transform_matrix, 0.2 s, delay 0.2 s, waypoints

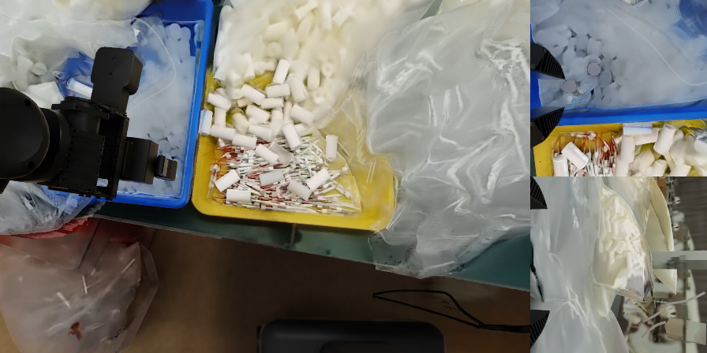R 364 -437 246, 89 37 -27, 38 -92 -1, 94. L 341 404 83, 13 -14 -98, -14 -98 13, 30. Camera 175 241 780, 22 0 -97, 2 -100 1
right matrix: 0.255 0.381 0.889 0.364 0.096 -0.925 0.368 -0.437 0.962 -0.009 -0.272 0.246; gripper: 0.094
left matrix: 0.983 -0.137 0.125 0.341 -0.119 -0.982 -0.143 0.404 0.143 0.126 -0.982 0.083; gripper: 0.030

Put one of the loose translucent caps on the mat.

left matrix: 0.993 -0.113 0.032 0.345 -0.107 -0.984 -0.142 0.409 0.048 0.137 -0.989 0.074; gripper: 0.028
